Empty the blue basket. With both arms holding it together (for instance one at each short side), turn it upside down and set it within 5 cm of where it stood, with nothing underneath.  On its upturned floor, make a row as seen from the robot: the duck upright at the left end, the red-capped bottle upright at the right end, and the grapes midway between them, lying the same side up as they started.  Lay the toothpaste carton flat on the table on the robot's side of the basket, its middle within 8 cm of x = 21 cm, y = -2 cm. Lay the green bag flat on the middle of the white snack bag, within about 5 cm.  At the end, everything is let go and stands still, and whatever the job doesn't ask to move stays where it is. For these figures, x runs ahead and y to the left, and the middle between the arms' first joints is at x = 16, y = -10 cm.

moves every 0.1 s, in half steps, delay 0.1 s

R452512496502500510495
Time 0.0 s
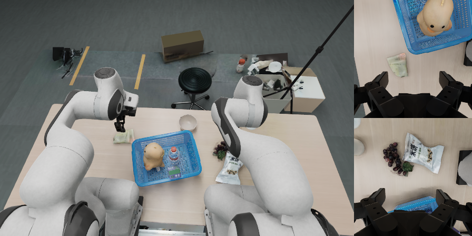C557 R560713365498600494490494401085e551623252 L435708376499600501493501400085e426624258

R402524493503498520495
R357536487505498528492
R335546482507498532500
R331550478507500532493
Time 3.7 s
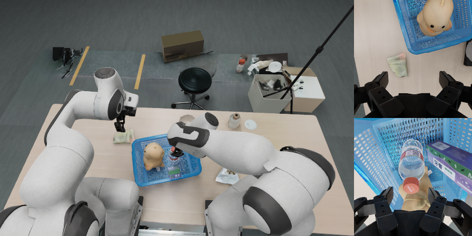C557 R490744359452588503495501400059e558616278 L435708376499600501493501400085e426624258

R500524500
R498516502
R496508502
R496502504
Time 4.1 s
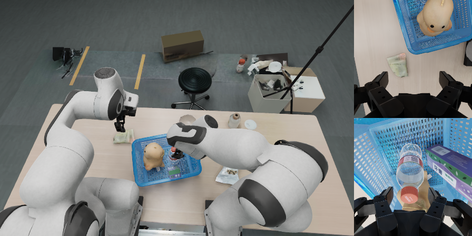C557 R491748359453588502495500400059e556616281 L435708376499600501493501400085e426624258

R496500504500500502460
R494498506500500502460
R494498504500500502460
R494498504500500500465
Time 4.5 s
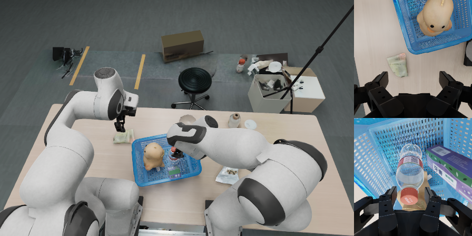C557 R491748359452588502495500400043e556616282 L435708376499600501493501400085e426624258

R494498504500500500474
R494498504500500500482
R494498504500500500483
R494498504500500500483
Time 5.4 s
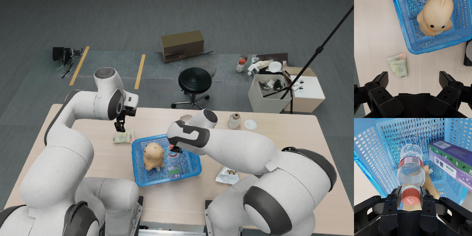C557 R489738361452588502497500400030e559617275 L435708376499600501493501400085e426624258

R520336505e518540371
R508392548498506496490e480508467
R496444590496504494490
R486486627494504492490 L523508485500502500500
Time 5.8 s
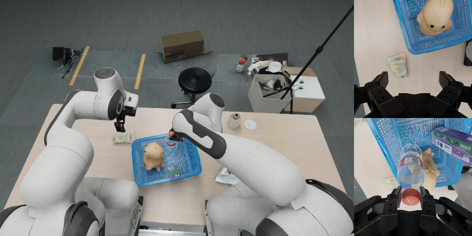C557 R489714366448586505496504400030e563620261 L435708376499600501493501400085e426624258

R477512651490502490490 L545516472500504500500
R472522670490500490490 L566524457500506498500
R470522680492498490490 L582530446
R471518686494498492490 L585534440500506498500
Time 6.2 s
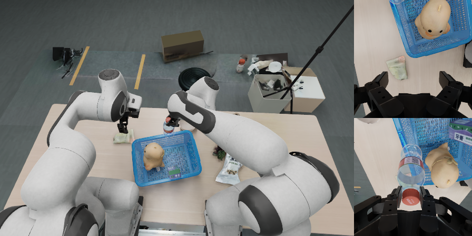C557 R485712384449586505494502400030e556617278 L440709374499600500490500400085e426625257

R471514684496496494490 L583534438
R472518671496496494490 L581534438502504498500
R475522657496496494490 L579534440502504498500
R485548613496496494490 L577534442502504498500
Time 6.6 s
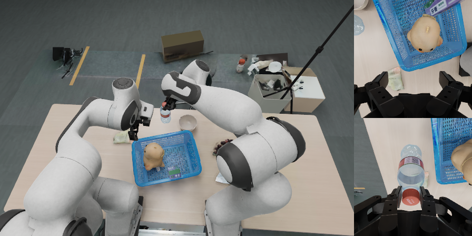C557 R479715409450587505493502400030e547617301 L452713367499600499487499401085e423627253

R494570576494496496490 L577534444502504498500
R502594540494496496490 L568544451
R507604522 L558552457502502498500
R507606514 L539568470
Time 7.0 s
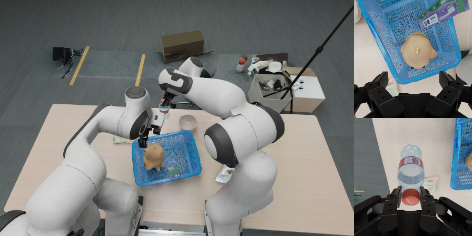C557 R477726420452588503495500400030e541622316 L463717360499600499483499401085e421629251

R502606510 L523580479
R502582506 L511574487
R502558502 L508566492
R502526500 L508544494
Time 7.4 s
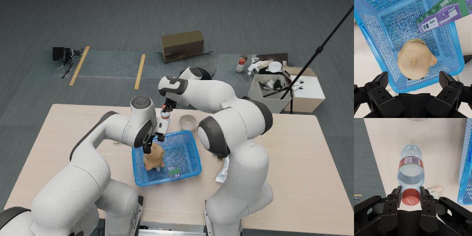C557 R478742421453588502495500400030e538626324 L465726357500600500482500402085e420628251

L510528494
R502488502 L512516493
R502486502 L512512495
R502486500 L512512493
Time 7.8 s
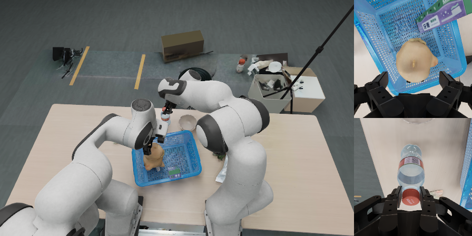C557 R478746421453588502495500400030e537628326 L465729357499600500483500401085e421627253

R502486500 L512512493
R502486500 L512512493
R504486500 L512512493
R504486500 L512512493
R504488500 L508512494
R502488498 L504508496
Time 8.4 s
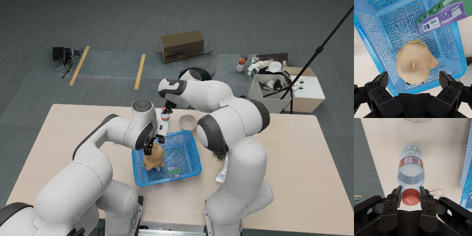C557 R478745422453588502495500400030e538628326 L466730357500600500483500401085e421627253

R502488498 L502506498
R502490498
R502490498
R502490498
R502490498
R502490498
R502490498
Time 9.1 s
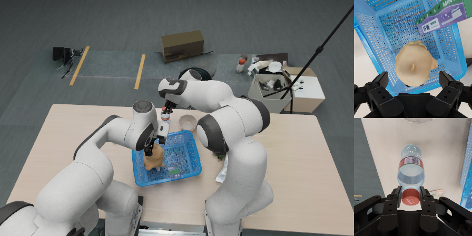C557 R478745422452588502495500400030e538627326 L466730357500600500483500401085e421627253

R502492496
R502496496
R502498494
R502502494
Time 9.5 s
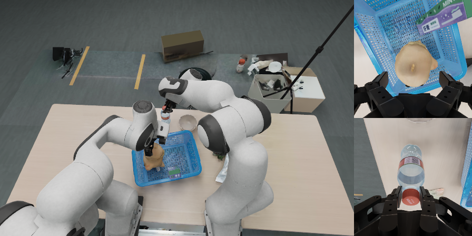C557 R478744422452588503495501400029e538627326 L466731357500600500483500401085e421627253

R502502492
R502502492
R502502492
R502510492 L500516500
R502516492 L502534502
R502522492 L502550500
R502530494 L502560500
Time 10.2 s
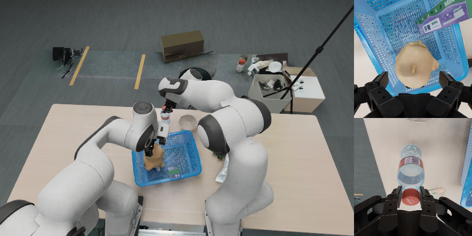C557 R478744422452587503495501400029e538627326 L467733357500600501484501401085e421626254

R502532496 L500558498
R502534498 L500552500
R502530502 L502536500
R502526502 L502524500
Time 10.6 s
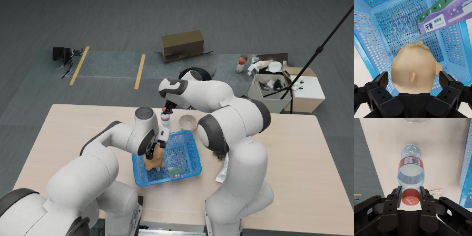C557 R478746421451587502495500400029e538628326 L466741357500600500484500401085e423624259

R502522504 L502512502
R500518504 L502504502
R500516504502500498530 L502502502500502500460
R500516504502500498530 L502502500500502500460
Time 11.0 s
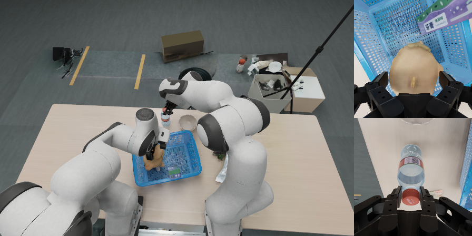C557 R478747421451587502495499400030e538628327 L467743357500600500484500401083e424622262

R500516504502500498530 L502502500500502500461
R502518504500500498522 L502502500500502500470
R502518504500500498513 L500502500500502500479
R502516502500500498505 L500502500500502500479
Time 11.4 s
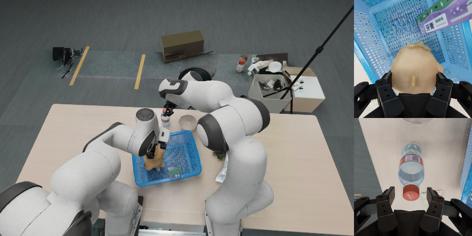C557 R478747421451587502496500400057e538628327 L467743357500600500483500401064e424622262

R500486504 L498502500500502500479
R500456504
R500428504 L494450502
R502408500 L492398504
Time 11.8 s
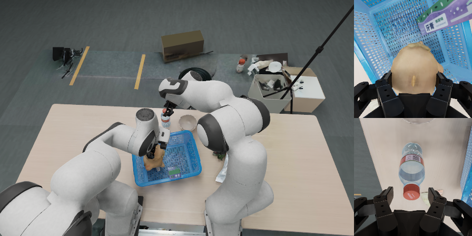C557 R478746422451587503496501400059e538627326 L467743357500600500483500401064e424623261

R514418465490482502500 L488346507
R527438435480464509500 L483310513e481558401
R545466400473442515500 L459314528e494546420
R559488383469426519500 L438332537
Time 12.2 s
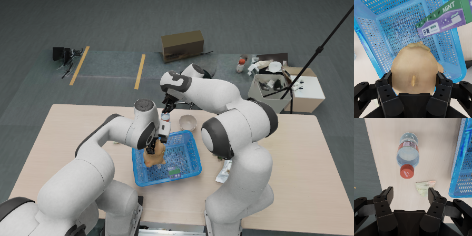C557 R477734417447585495506498400059e541624321 L469727357501600499483499401064e421626254

R562500375467416524500 L403384563
R562504371467412524500 L378426584
R556508373467410524500 L361462603494500504490
R550512374465410524500 L353482613492500504490
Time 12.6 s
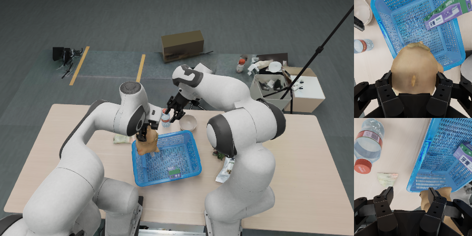C557 R485732397445574461546487412059e545624322 L458710366502600504484504401064e422629251

R540518372465408524505 L366490624492488504490
R534522372465408524505 L378492632494478504490
R524526369465408524511 L400492635494456504490
R516528365465406524508 L416492638494438504490
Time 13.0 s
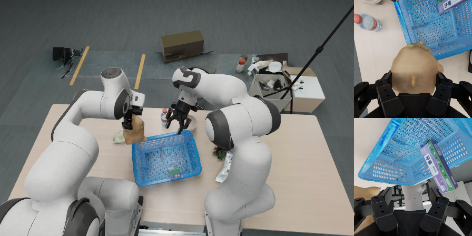C557 R490733376460558429581486443066e544628328 L442709381502600502493503400064e427622263

R512530363465406524513 L432490639494420504490
R510532363465406522508 L442490639494408504490
R510536373469416517510 L448490639494402504490
R513540387473426515505 L452490638494400504490
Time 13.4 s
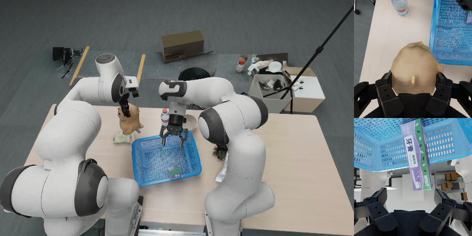C557 R489737354489541410599495486081e539632334 L434709399502600502532501405064e430617281

R520550411480448507500 L450490638494398504490
R527558429488468501500 L449490641496396504490
R532552452494482496500 L447488641496396504490
R533548470500490494500 L444488639496396504490
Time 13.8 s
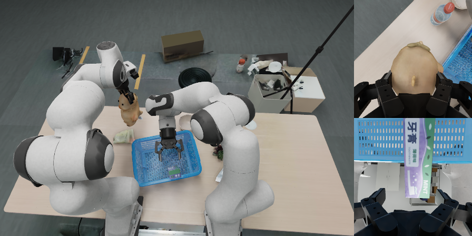C557 R488743339509532406599502510084e533636337 L431710417502600501575499434064e430616299

R529534487502492494500 L444496633496402504490
R524524497504492494500 L444502623494408504490
R522516501504494494500 L446528597494428504490
R520516503504494494500 L451550574494446506490
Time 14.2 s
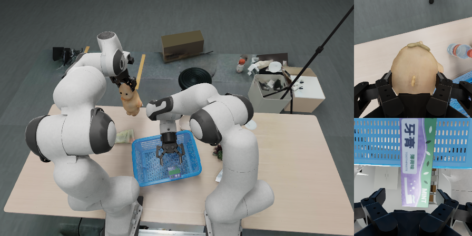C557 R489746336510530405599503511084e533637338 L428711434503600502597498477064e428619316

R520514503504494494500 L456576546494468506490
R520514503504494492500 L459594528496482506490
R520514503504494492500 L461604518498490506490
R522514503504494492500 L462610510498496506490
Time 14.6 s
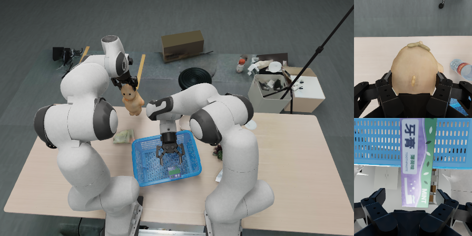C557 R489747336510530405599504511084e533637338 L427724441503600500600497494063e427622327

R522514503504494492500 L462586504500498506490
R522514503504494492500 L462562502500498506490
R520514503504494492500 L462526502500498508490
R520514503504494492500 L460500502502500508490
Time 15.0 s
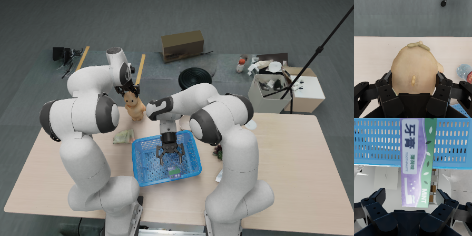C557 R490747337510531405599503512084e533637338 L427739441503600499600497495063e426626333

R518512501504494494500 L460486502502500508490
R516512501502496494500 L462482502502500506490
R514512501502496494500 L462482500502500506490
R514512501502496494500 L462482500500500506490
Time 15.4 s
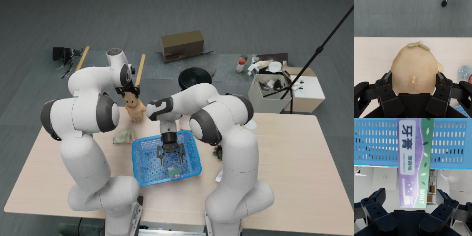C557 R490747337511531406599503512084e533637338 L427741442503600499600497495063e426626334

R514512501502496494500 L462482500500500506490
R514510501502496494500 L462482500500500506490
R512510501502496494500 L462482500500500506490
R510510502502498494500 L462482500500500506490
R508508502 L466484500500500506490
R508508502 L474484499
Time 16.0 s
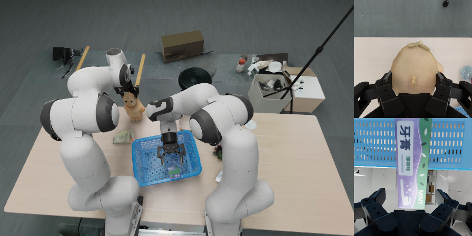C557 R491747337512531406599502513084e533638338 L425740442501600500600499496063e426626334

R508508502 L488488497
R508508502 L496494496
R506506500 L500496494
R502504500 L500498494
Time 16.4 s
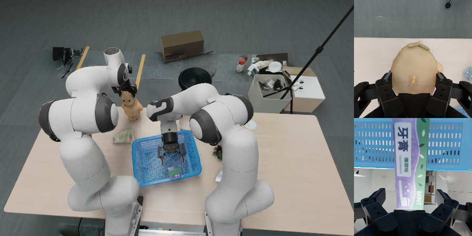C557 R492748337512531406599502514084e533638338 L422739442500600501600500496063e425626333

L500498494
L500498494
L500498494
L500498494
L500496496
L500496498
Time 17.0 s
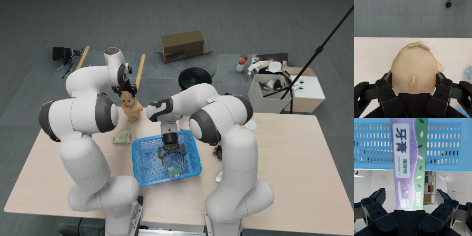C557 R492748337513531406599500514084e532638339 L422739442500600500600500496063e425626333

hold
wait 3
R500510492500496502500 L500506500
R499522482500490502500 L500514500
R499532472500490502500 L500520500
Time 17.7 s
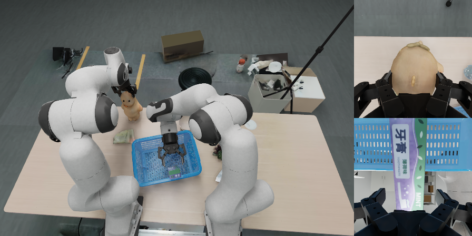C557 R492749337514532406599499514084e532638339 L422738442500600500600500496063e425626333

R500542462498490502500 L500528500
R502540462498492502500 L502532500
R506536464498496502500 L502534502
R507526474 L500532504
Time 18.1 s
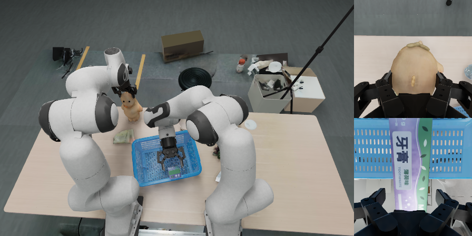C557 R492754333518532407598498518084e530639339 L422740441500600499600500495063e425626334

R505516480 L500528506
R503508488 L500522506
R502504490498498506500 L500518508
R502502492498498506460 L500518508506500500522
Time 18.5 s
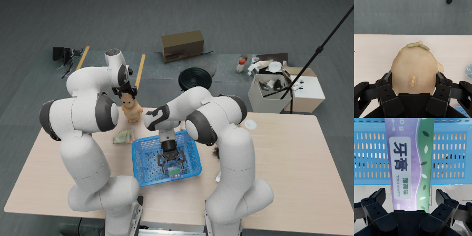C557 R492757331518532407598497519084e529640340 L422741441500600498600500495063e425626334

R502502490498498506460 L500518508506500500522
R502502490498498506460 L500518508504500500522
R502502490498498506460 L500518506504500500514
R502502490498498506466 L500518506504500500505
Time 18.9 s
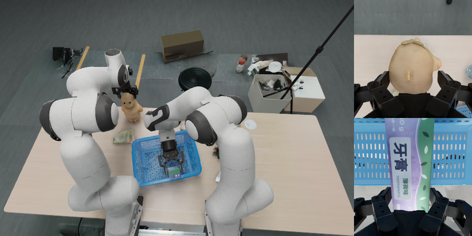C557 R492757331518532407598497518060e529640340 L422741441500600498600500495082e425626334

R502502492498498506474 L500518506
R502502492498498506477 L500486506
R502502492498498504478 L500456506
R502484492520500509478 L500434502
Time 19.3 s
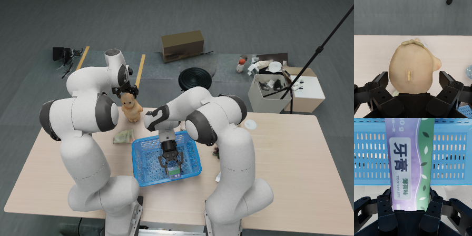C557 R492757331519532407598498519052e529639339 L422741441500600499600500495085e425626334

R502468494543500514490 L500418494504502498500
R502452496565500517490 L493434470506512492500
R506432496579500518490 L488456449509520488500
R511418485581496520490 L480490421513530479500
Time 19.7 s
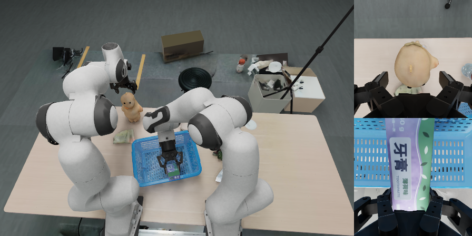C557 R491756332517549415598499519052e532633330 L422731442500600502600500492085e426623329

R515416475583496520490 L475514401517536475500
R514426457581492522490 L471528389523540473500
R511438445579488524490 L468534381525542473500
R510452423575478527490 L468534377527544475500
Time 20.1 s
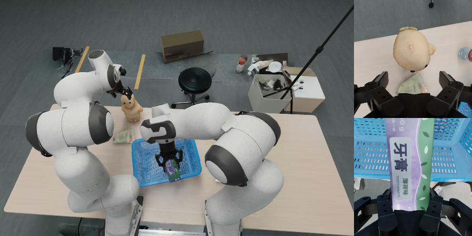C557 R490747331515579441597500525052e541619300 L418731431513599507596489474085e425620319

R510462409573470529490 L468532375529544475500
R511472395566460531490 L468530371531548473500
R511480389560452531490 L466530369533550470500
R511490389541442528490 L464532368535552470500
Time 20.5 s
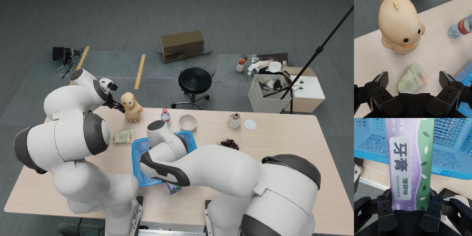C557 R488742318512595472591501542052e555618268 L413737414529595513584481450085e425617308

R509498391525436525490 L468532363535554468500
R505508394509430518490 L470532363534554466500
R499514394497428514490e572526489 L472530365534554466500
R494528406490436508490e533504510 L472528369534554464500
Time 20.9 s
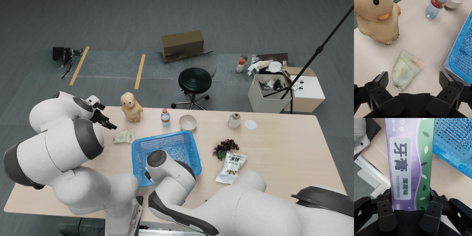C557 R488742301510599489570501571052e573625254 L406742394548587515563478426085e423616302

R492540416488444507490 L472528373534554464500
R493562446490464504490 L470532379534552464500
R495582468490480502490 L466538381532552466500
R497604484492494500490 L467542389527548473500
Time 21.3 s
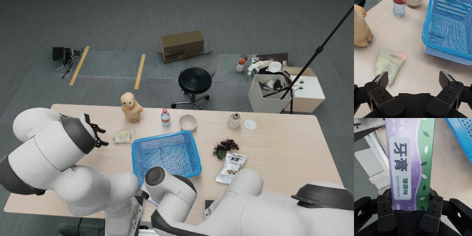C557 R488747290510599490548504588052e575625256 L402746374566574513537483409085e418617301

R499620488492500500490 L465542400521542477500
R499626488490502498490 L466536417515532481500
R497628488490502498490 L469532429511524485500
R494610498494504498490 L469528433509520488500
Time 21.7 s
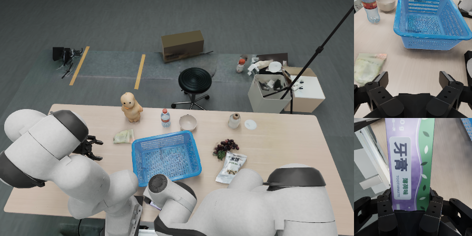C557 R488763290509599491545504589052e561619265 L398751358575566506517491402085e413618306

R488592507498506500490 L469526433507518488500
R485568521504506500490 L476518453506512492500
R479550531508508502490 L483514473504508494500
R481530521506508502490 L490508490502504496500
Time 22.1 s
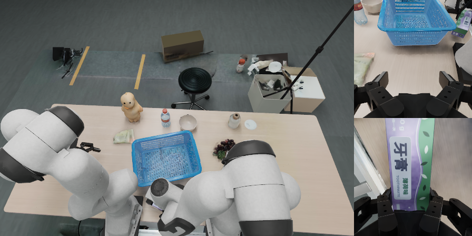C557 R488775293509599495543501590052e541617279 L395754349578562503509493401085e409619310

R482516509502510502490 L494504498
R486506501498510502490 L494502500
R488502499498508502490 L494504500
R490500500498508500490 L494504498
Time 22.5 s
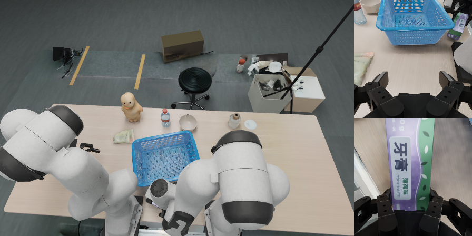C557 R487778294508600496543500590052e535618285 L394754349578562502508494401085e409620311

R492500500498508500490 L496504498
R492500500498508500490 L496504498
R492500500498508500490 L496504498
R492500500498508500490 L496504498
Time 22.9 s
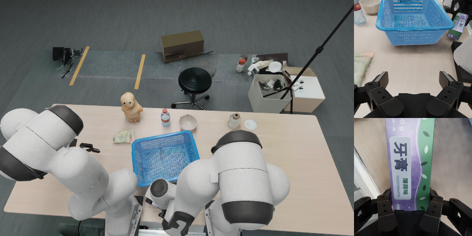C557 R486778294508600496543500590052e535618285 L394754349579562502508494401085e408620311

R492500500498508500490 L496504498
R492500500498508500490 L496504498
R496500500498506500490 L498502498
L498502498
hold
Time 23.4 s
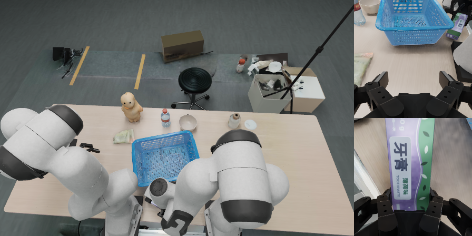C557 R485778295507600496546500589052e535618286 L394754349579562502507494400085e408620311

hold
hold
hold
R502506500
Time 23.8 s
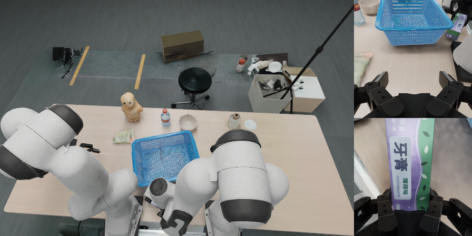C557 R485778294507600495547501588052e534618286 L394754348579561501507494400085e408620312

R502514500
R502520500
R500526500
R500526500
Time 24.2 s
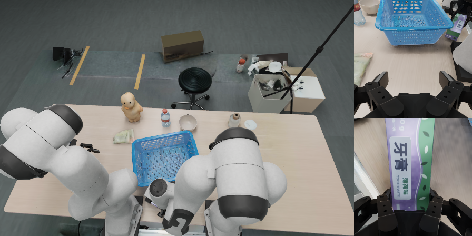C557 R485779295508600496546500589052e533618288 L394754348579561502507494400085e408620312

R500524498
R500520496
R498514494
R496508492
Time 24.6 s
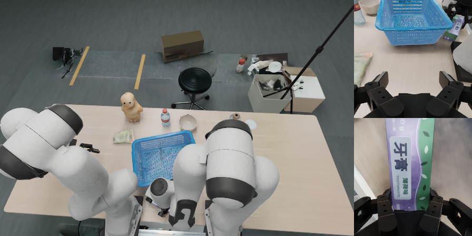C557 R486782295508600495546500589052e529620295 L394754348579561502507494400085e408620312

R496504492
R496504494502500500533
R496504494502500500533
R498504494500498500533
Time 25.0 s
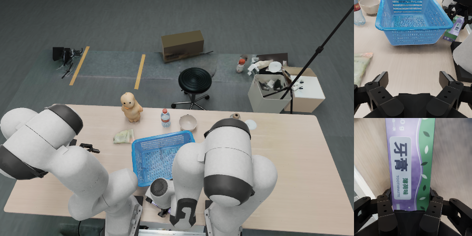C557 R486783295508600495547500588056e528620296 L394754348579561502507494400085e408620312

R498504494500498500525
R500504494500498500517
R500502496500498500509
R502496496
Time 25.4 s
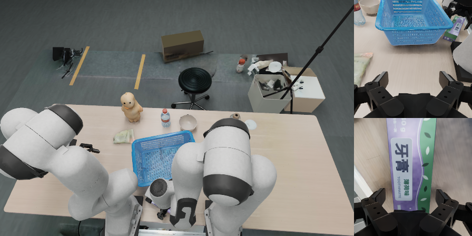C557 R485783295508600495547500588085e528620297 L394754348579561502507494400085e408620312

R502490496
R502480498
R504472504
R509464512504494498500
